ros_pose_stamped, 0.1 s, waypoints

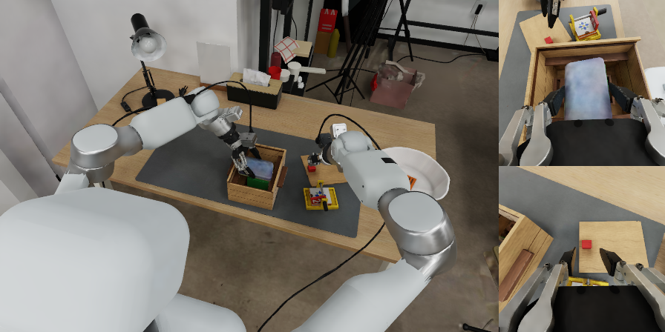R 750 -195 80, 49 24 -84, 43 -90 0, 47. L 661 -3 85, 0 -56 -83, -100 0 0, 78. Camera -74 -188 968, 63 18 -75, 28 -96 0
right_pose: {position: {x: 0.7499, y: -0.1950, z: 0.0795}, orientation: {x: -0.935, y: -0.211, z: -0.277, w: 0.065}}
right_gripper: {position: 0.0470}
left_pose: {position: {x: 0.6614, y: -0.0028, z: 0.0845}, orientation: {x: 0.677, y: -0.674, z: 0.209, w: 0.208}}
left_gripper: {position: 0.0776}

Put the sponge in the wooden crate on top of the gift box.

right_pose: {position: {x: 0.7494, y: -0.1961, z: 0.0794}, orientation: {x: -0.935, y: -0.214, z: -0.276, w: 0.063}}
right_gripper: {position: 0.0462}
left_pose: {position: {x: 0.6594, y: -0.0057, z: 0.0822}, orientation: {x: 0.677, y: -0.673, z: 0.210, w: 0.209}}
left_gripper: {position: 0.1001}
